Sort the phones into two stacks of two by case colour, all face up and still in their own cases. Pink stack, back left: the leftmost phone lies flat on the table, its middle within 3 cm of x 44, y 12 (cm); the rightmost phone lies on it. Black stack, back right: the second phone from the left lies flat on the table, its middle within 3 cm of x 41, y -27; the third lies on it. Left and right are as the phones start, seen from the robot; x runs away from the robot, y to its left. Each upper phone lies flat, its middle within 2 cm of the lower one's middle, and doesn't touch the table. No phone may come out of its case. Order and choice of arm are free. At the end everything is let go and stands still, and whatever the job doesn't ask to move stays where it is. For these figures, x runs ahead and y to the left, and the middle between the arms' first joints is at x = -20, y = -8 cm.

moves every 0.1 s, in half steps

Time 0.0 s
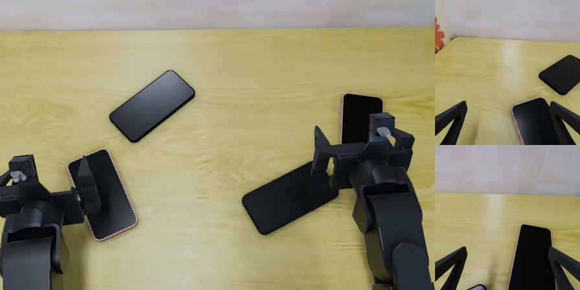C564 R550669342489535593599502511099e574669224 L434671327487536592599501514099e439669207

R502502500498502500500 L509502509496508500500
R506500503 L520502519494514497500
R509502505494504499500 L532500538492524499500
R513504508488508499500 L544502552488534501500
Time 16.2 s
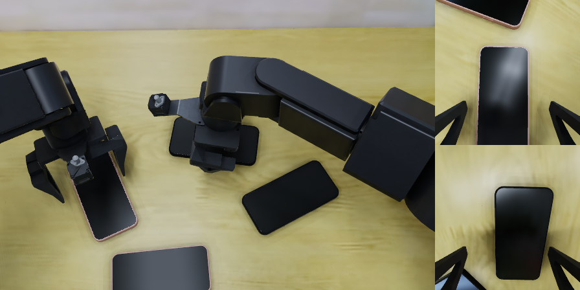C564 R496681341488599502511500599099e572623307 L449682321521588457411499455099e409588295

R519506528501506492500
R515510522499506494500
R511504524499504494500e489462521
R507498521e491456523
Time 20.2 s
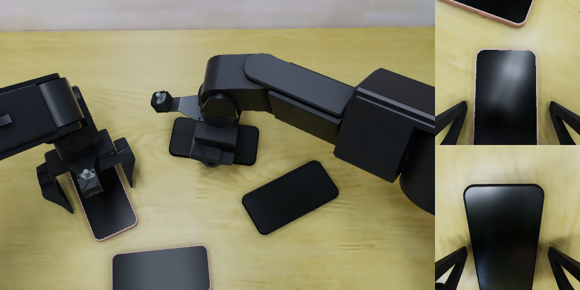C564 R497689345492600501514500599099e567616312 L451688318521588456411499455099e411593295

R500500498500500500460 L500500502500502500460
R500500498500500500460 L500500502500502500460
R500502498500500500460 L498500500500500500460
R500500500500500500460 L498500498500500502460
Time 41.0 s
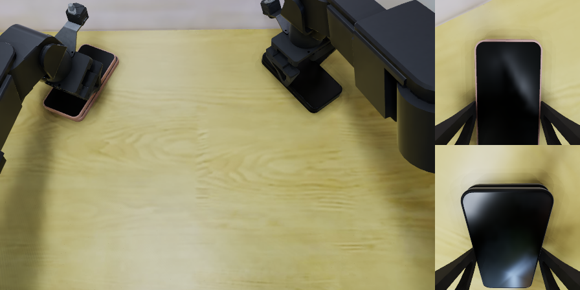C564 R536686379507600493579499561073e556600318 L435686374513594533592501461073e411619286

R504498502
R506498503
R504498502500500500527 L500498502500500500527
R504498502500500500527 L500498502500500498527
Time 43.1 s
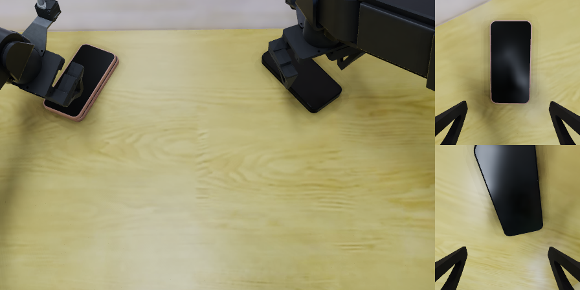C564 R538670366504600492593499538099e581588316 L430670363512594533592502462098e396619274

L503500494
R500502496 L502500496
R499502496
hold
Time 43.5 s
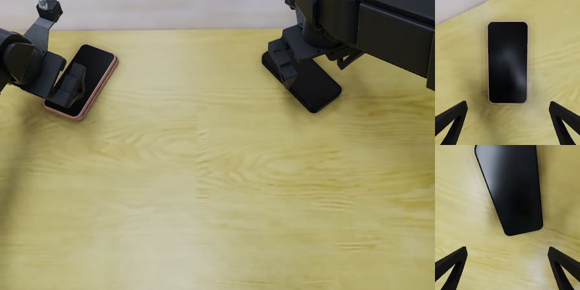C564 R538670366505600492592499538099e581587316 L431670363513593533592501461098e396619273

hold
hold
hold
hold
hold
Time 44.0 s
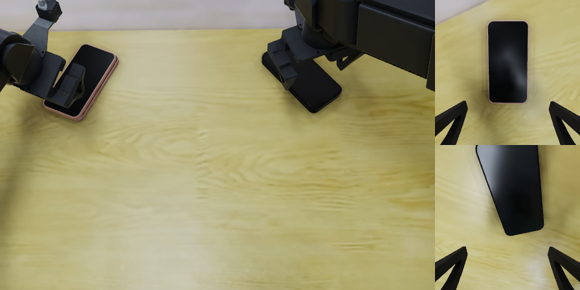C564 R538670366505600492592499539099e581587316 L431670363513594533592501461098e396619273

hold
hold
hold
hold
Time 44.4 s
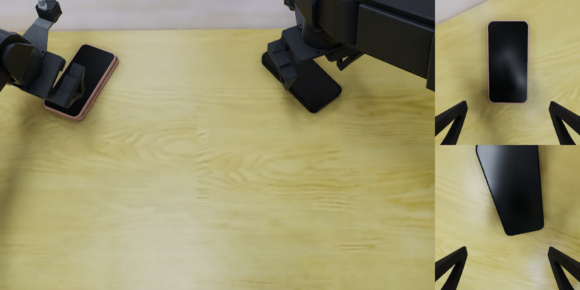C564 R538670365505600492592499539099e581587316 L431670363513594533592501461098e396619273

hold
hold
hold
hold
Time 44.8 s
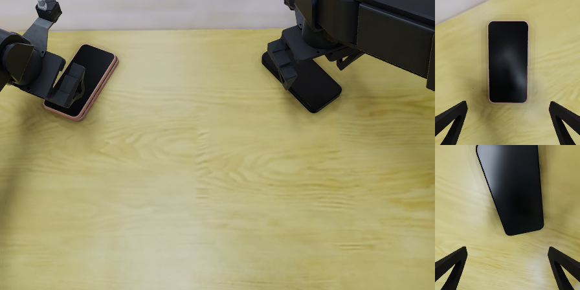C564 R538670366505600492592499539099e581587316 L431670363513594533592501461098e396619273

hold
hold
hold
hold
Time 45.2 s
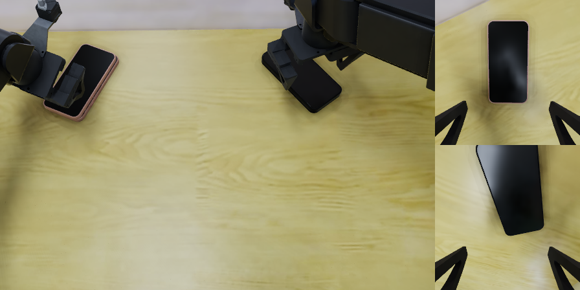C564 R538670366505600492592499539099e581587316 L431670363513594533592501461098e396619273

done
